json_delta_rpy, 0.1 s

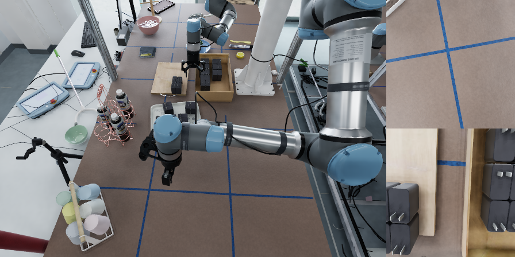R 414 107 136, 0 22 -97, -100 0 0, 81. L 468 798 255, 4 -3 -100, -20 -98 2, 88. Camera 373 1117 1008, 2 -57 -82, -100 -4 0

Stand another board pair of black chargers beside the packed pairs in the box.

{"right": {"position": {"x": 18.7, "y": 5.8, "z": -2.7}, "rotation": {"roll": -2.0, "pitch": 0.0, "yaw": -0.2}, "grip": 0.93}}
